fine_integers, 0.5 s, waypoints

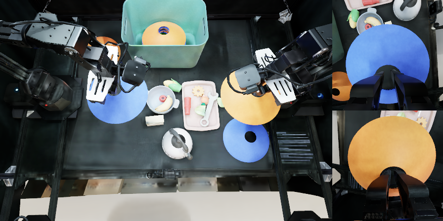R -88 -255 269, -3 10 -99, 97 25 0, 5. L -78 162 275, -2 -11 -99, -98 17 0, 10. Camera -318 18 814, 31 -1 -95, -1 -100 1
-8765,-25460,26890,-18642,-24186,-1013,484,-7762,16198,27514,19624,-23405,1165,1025

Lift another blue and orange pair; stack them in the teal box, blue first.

-8598,-25270,27251,-18476,-24161,-1163,4464,-7687,16227,27536,19627,-23390,1177,4499
